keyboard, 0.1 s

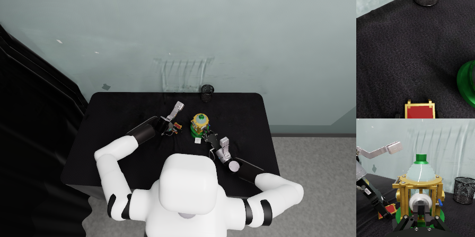R 157 1131 567, -53 -10 84, 85 0 53, 10. L -22 1232 641, 29 87 41, 81 1 -58, 67. Camera 1249, 0 87 50, 100 0 0

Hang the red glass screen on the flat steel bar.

R> x10 L> x3
